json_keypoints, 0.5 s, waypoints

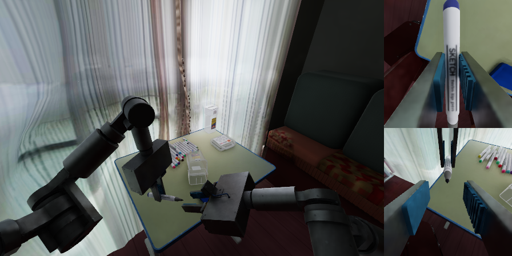R 353 0 169, 38 75 -54, 89 -45 0, 37. L 405 102 129, -7 -13 -99, 89 -45 0, 13. Base. Camera 51 -1 580, 87 0 -50, 0 -100 0
{"right": {"points": [307.3, -90.5, 234.0, 327.0, 12.5, 169.1, 378.2, -13.3, 168.9]}, "left": {"points": [413.2, 117.5, 247.8, 419.9, 94.2, 129.1, 390.6, 109.2, 129.1]}, "base": [0.0, 0.0, 0.000]}

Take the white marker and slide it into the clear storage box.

{"right": {"points": [335.9, -35.3, 210.2, 356.4, 67.5, 145.4, 406.5, 42.0, 145.2]}, "left": {"points": [413.1, 117.5, 247.9, 414.1, 97.1, 129.3, 396.3, 106.2, 129.2]}}
